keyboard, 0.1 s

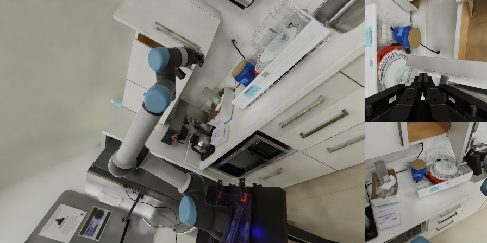R 85 54 773, 36 50 79, 22 -87 45, 1. Camera 551, -31 16 94, 45 89 0

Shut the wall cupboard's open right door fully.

> a4 w5 x1
